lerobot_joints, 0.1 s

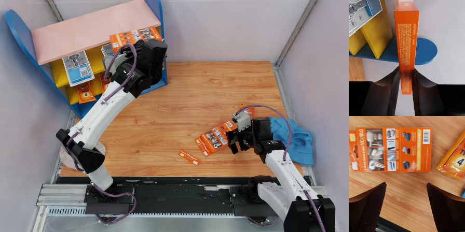R joints 5 51 25 -25 -16 -18, 224 -250 76, 58 33 -75, 49 -87 -1, 83. L joints -39 97 114 -45 -67 -112, 425 145 450, 85 49 -20, 21 3 98, 20. Camera -159 2 961, 50 3 -86, 1 -100 -3
{"right_j1.pos": 4.5, "right_j2.pos": 51.2, "right_j3.pos": 25.4, "right_j4.pos": -24.8, "right_j5.pos": -16.0, "right_j6.pos": -18.5, "right_grip.pos": 93, "left_j1.pos": -39.3, "left_j2.pos": 96.7, "left_j3.pos": 113.6, "left_j4.pos": -45.2, "left_j5.pos": -66.5, "left_j6.pos": -112.3, "left_grip.pos": 23}

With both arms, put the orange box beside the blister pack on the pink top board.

{"right_j1.pos": 4.7, "right_j2.pos": 51.1, "right_j3.pos": 25.3, "right_j4.pos": -24.5, "right_j5.pos": -15.9, "right_j6.pos": -18.2, "right_grip.pos": 93, "left_j1.pos": -39.1, "left_j2.pos": 96.5, "left_j3.pos": 115.0, "left_j4.pos": -43.5, "left_j5.pos": -69.1, "left_j6.pos": -112.0, "left_grip.pos": 0}
